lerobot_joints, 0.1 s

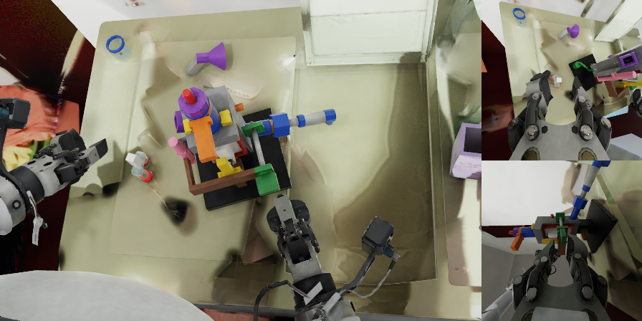R joints -94 -43 27 -111 8 -25 -44, 284 -80 139, 92 40 -2, -2 -1 -100, 22. L joints -20 -17 65 -131 -22 23 28, 352 223 164, 72 -33 -61, -13 -93 34, 38. Camera 105 -205 847, 31 25 -92, 11 -97 -23
{"right_j1.pos": -94.2, "right_j2.pos": -42.7, "right_j3.pos": 27.1, "right_j4.pos": -110.9, "right_j5.pos": 8.4, "right_j6.pos": -25.5, "right_j7.pos": -44.2, "right_grip.pos": 18, "left_j1.pos": -20.1, "left_j2.pos": -17.2, "left_j3.pos": 64.9, "left_j4.pos": -131.5, "left_j5.pos": -22.3, "left_j6.pos": 23.4, "left_j7.pos": 27.8, "left_grip.pos": 31}

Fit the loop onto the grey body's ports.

{"right_j1.pos": -94.2, "right_j2.pos": -42.7, "right_j3.pos": 27.1, "right_j4.pos": -110.9, "right_j5.pos": 8.4, "right_j6.pos": -25.5, "right_j7.pos": -44.2, "right_grip.pos": 18, "left_j1.pos": -4.0, "left_j2.pos": -27.3, "left_j3.pos": 61.3, "left_j4.pos": -127.1, "left_j5.pos": -22.6, "left_j6.pos": 28.4, "left_j7.pos": 47.3, "left_grip.pos": 32}
